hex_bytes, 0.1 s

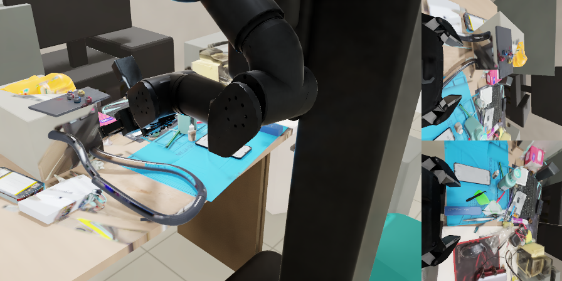R 166 504 1167, -36 90 25, 57 -1 82, 107. L -218 493 918, -50 61 61, 77 0 64, 107. Camera 626, 0 50 87, 100 0 0

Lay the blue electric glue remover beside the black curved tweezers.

done
